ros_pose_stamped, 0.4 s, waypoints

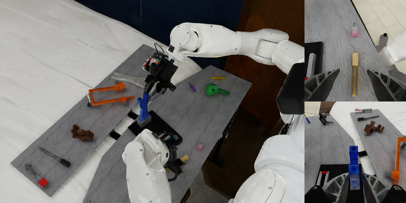R 472 -55 290, 17 69 -71, 97 -24 0, 24. L 276 58 204, -19 -52 -83, -94 35 0, 50. Camera 108 450 1038, 36 -52 -78, -82 -57 0
right_pose: {position: {x: 0.4718, y: -0.0546, z: 0.2898}, orientation: {x: -0.727, y: -0.571, z: -0.300, w: 0.236}}
right_gripper: {position: 0.0238}
left_pose: {position: {x: 0.2763, y: 0.0583, z: 0.2037}, orientation: {x: 0.544, y: -0.788, z: 0.165, w: 0.237}}
left_gripper: {position: 0.0496}

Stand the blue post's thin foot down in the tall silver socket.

right_gripper: {position: 0.0240}
left_pose: {position: {x: 0.2758, y: 0.1297, z: 0.2390}, orientation: {x: 0.576, y: -0.775, z: 0.221, w: 0.136}}
left_gripper: {position: 0.0493}
